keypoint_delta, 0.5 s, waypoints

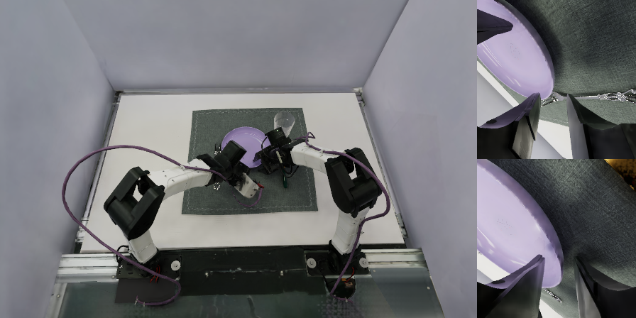R 93 928 525, -25 89 39, 48 46 -75, 33. L -19 882 486, 32 85 42, -53 53 -67, 32. Camera 953, 1 86 51, 100 -1 0

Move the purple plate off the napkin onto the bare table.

R501498500515517474484487523 L500500500497502497502498503
